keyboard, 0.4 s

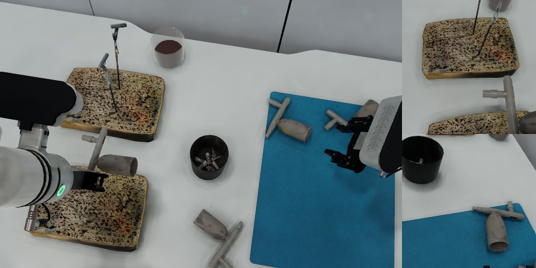R 229 706 323, -40 80 45, 45 -25 86, 41. L -165 637 235, 8 93 35, 98 0 -21, 9. Camera 775, 0 90 43, 100 0 0

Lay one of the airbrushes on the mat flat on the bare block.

R> a16 f5 w14 L> a21 r2 w24 k2 e4 l1 x9
